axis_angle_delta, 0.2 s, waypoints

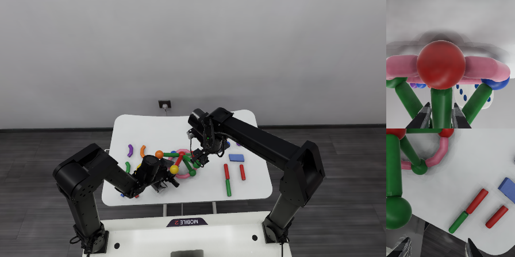R 250 -98 188, 5 2 -100, 56 -83 1, 46. L 279 37 56, 53 -59 -61, 75 66 1, 17. Camera -101 -23 925, 54 -2 -84, -5 -100 -1

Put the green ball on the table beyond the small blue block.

right position: -1.1 4.1 1.1; rotation: -0.14 0.26 0.95 7.9; gripper: 4.7
left position: 0.0 0.0 0.0; gripper: 0.0
